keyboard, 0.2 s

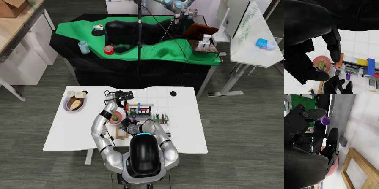R -72 1067 483, 47 46 75, -74 67 6, 32, tips -9 67 128, 0 108 126, -44 50 62. L -122 862 510, 36 86 -36, -28 -26 -92, 29, tips -15 -68 126, -14 -107 125, -52 -47 58. Camera 1138, -1 82 57, 100 1 0

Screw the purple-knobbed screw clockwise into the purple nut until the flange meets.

R> w5 l1 z6 L> z5
